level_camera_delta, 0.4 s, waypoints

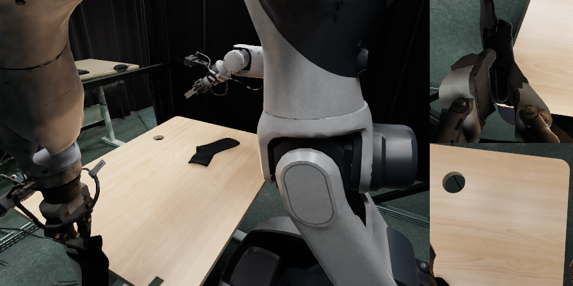R -96 316 1045, -74 60 30, 36 -2 93, 121. L -253 390 336, 0 100 -1, 24 1 97, 9. Camera 503, 0 47 88, 100 -1 0

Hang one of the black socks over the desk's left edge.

L527571569501500499491
